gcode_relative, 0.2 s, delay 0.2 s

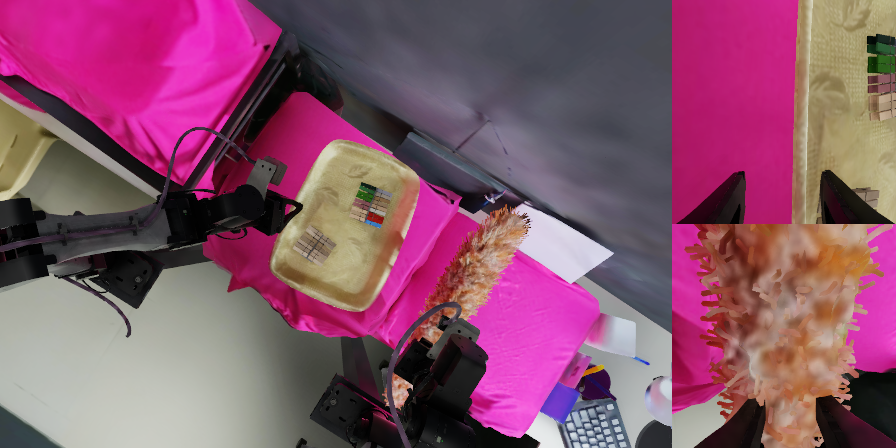R 191 -298 398, 27 -1 -96, -1 -100 1, 20. L 278 51 318, 50 -47 -72, 7 -81 58, 36. Camera 264 -54 1208, 3 1 -100, 53 -85 1

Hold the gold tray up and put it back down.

T1 G91 G1 X0.0 Y0.0 Z0.0 A0.0 B0.0 C0.0 S0.0
T2 G91 G1 X0.3 Y0.7 Z-3.7 A0.4 B0.2 C0.4 S35.6
